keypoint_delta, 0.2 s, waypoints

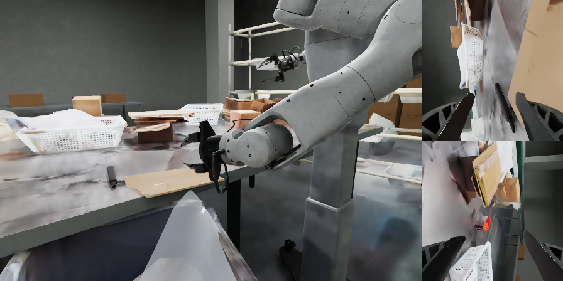R 264 -67 1305, -93 34 13, -34 -94 5, 71. L -74 173 633, -71 23 66, 17 97 -16, 50. Camera 266, 0 21 98, 100 2 0

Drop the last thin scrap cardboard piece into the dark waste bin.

R500500500501504500499496500 L587545509472497468470488460
